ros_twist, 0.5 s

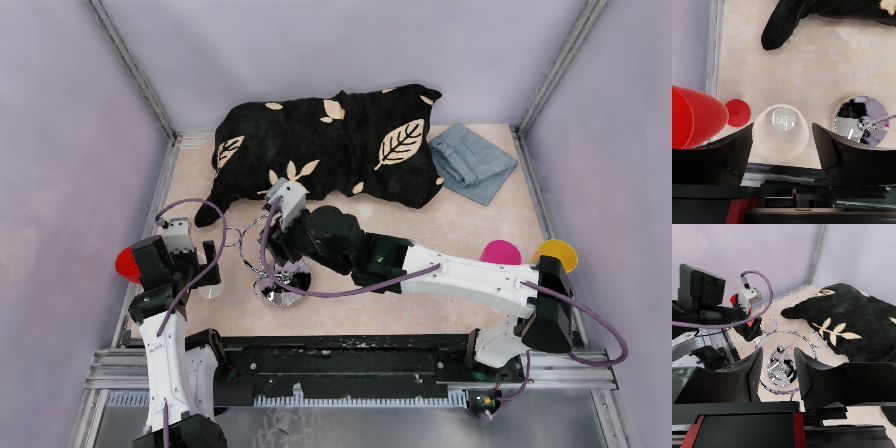R 197 139 327, 53 82 -22, 84 -54 -1, 49. L 208 356 127, 74 8 -67, 10 -100 -1, 89. Camera -155 -8 959, 50 3 -87, 0 -100 -3

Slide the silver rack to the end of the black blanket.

right_twist: {linear: {x: 0.007, y: 0.011, z: -0.048}, angular: {x: -0.03, y: 0.01, z: 0.00}}
right_gripper: {position: 0.049}
left_twist: {linear: {x: -0.032, y: -0.007, z: 0.111}, angular: {x: -0.01, y: 0.03, z: -0.02}}
left_gripper: {position: 0.089}
